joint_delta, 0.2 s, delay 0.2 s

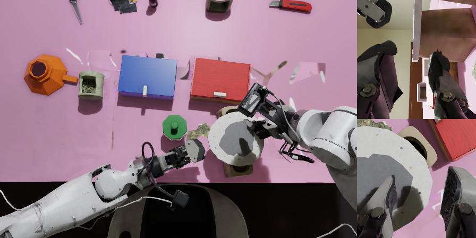R joints -74 -38 70 -118 -35 -21 66, 381 -181 155, 33 49 -81, 83 -55 0, 45. L joints 68 -57 -17 -85 150 32 8, 293 -51 97, 38 -92 0, -6 -2 -100, 27. Camera 229 3 925, 17 0 -98, 2 -100 0

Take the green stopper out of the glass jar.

R527421427482426572530499 L537546484459440505486510
